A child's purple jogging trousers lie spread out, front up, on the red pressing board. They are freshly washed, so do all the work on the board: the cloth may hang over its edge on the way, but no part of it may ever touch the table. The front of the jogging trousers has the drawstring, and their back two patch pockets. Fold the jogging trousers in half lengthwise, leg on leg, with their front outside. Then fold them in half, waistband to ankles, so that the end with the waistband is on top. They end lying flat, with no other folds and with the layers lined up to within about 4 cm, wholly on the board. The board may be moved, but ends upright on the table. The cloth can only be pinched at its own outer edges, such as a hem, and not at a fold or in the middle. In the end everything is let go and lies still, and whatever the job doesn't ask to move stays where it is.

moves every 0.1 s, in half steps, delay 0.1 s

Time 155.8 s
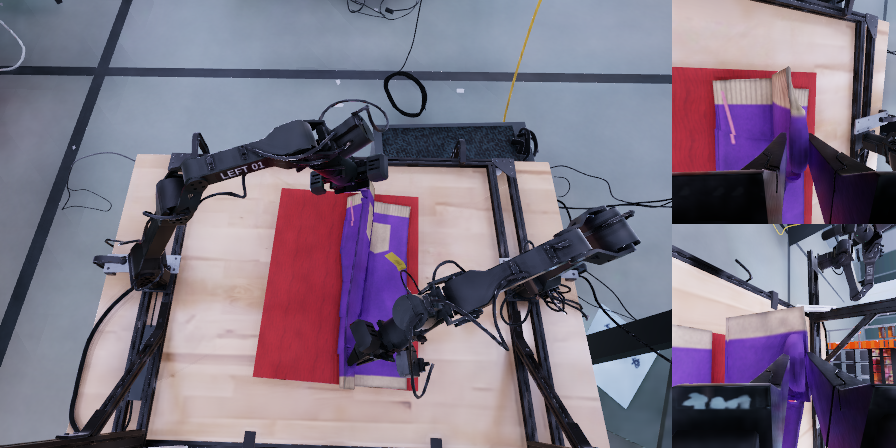C566 R504705267426551455442418502011 L513704360551585512586449495012

R528512498 L512518499
R516506499 L507508500
R516506499 L506508501501500502490
R522508500 L507510500
R526514499 L509512499499500503490
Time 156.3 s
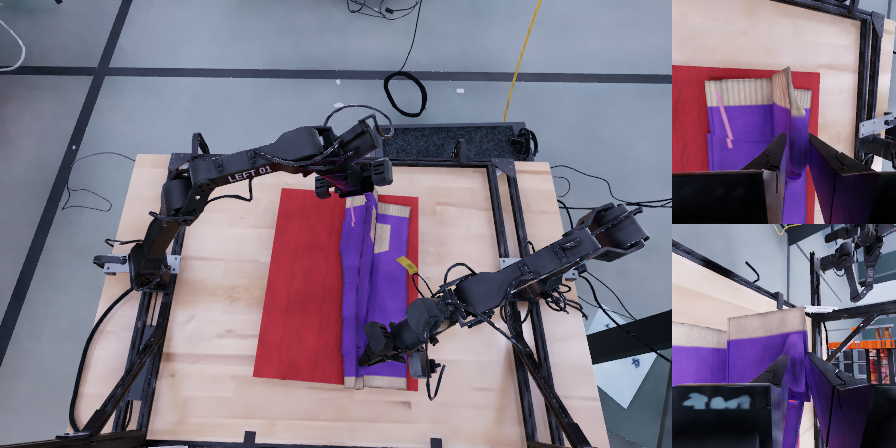C566 R510708267426550456444417502011 L515708360550586513587451495012

R525512497 L509512499
R526512499 L509510499501498502490
R516508499 L504504499
R516508501 L503504498
R521512502 L504504495
